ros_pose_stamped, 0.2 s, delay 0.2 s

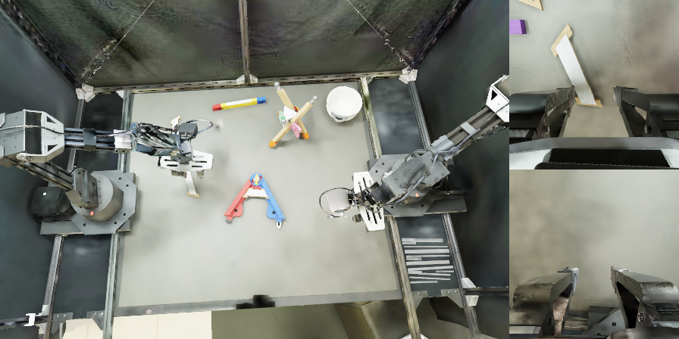R -94 -275 126, -2 17 -99, 100 9 0, 33. L 58 184 69, 0 -4 -100, -10 -99 4, 38. Camera -283 1 1022, 34 -1 -94, -5 -100 -1
right_pose: {position: {x: -0.0943, y: -0.2749, z: 0.1260}, orientation: {x: -0.672, y: -0.735, z: -0.057, w: 0.064}}
right_gripper: {position: 0.0333}
left_pose: {position: {x: 0.0576, y: 0.1839, z: 0.0694}, orientation: {x: 0.999, y: -0.048, z: 0.000, w: 0.021}}
left_gripper: {position: 0.0382}

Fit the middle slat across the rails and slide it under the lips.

right_pose: {position: {x: -0.0944, y: -0.2747, z: 0.1261}, orientation: {x: -0.672, y: -0.735, z: -0.057, w: 0.065}}
right_gripper: {position: 0.0341}
left_pose: {position: {x: 0.0600, y: 0.2017, z: 0.0600}, orientation: {x: 0.998, y: 0.060, z: -0.001, w: 0.008}}
left_gripper: {position: 0.0383}
